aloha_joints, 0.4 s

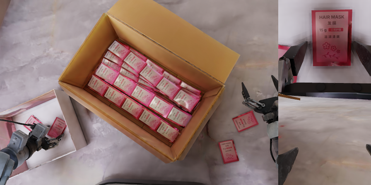R joints -81 72 40 66 16 27 -30, 423 -353 126, 94 23 -26, 24 -97 1, 101. L joints 96 -52 -34 -83 -5 25 31, 220 424 15, 29 -14 -95, -45 -89 -1, 71. Camera 302 -1 871, 10 8 -99, 1 -100 -8
[1.670, -0.914, -0.591, -1.448, -0.079, 0.439, 0.546, 0.70, -1.420, 1.250, 0.700, 1.149, 0.283, 0.463, -0.517, 1.00]

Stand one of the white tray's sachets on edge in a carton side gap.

[1.670, -0.914, -0.592, -1.448, -0.080, 0.440, 0.547, 0.52, -1.420, 1.250, 0.700, 1.149, 0.283, 0.463, -0.517, 1.00]
